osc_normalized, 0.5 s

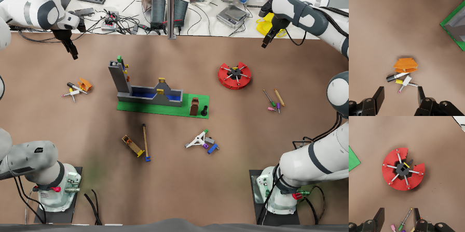R 596 -464 340, 2 6 -100, 76 -65 -2, 47. L 559 496 274, -5 5 -100, -76 -65 0, 57. Camera -186 -5 1092, 45 -1 -90, 1 -100 2

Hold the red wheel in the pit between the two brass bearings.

[0.115, 0.043, -0.282, -0.039, -0.028, 0.556, 0.05, -0.002, 0.202, -0.272, -0.005, 0.008, -0.552, -0.29]
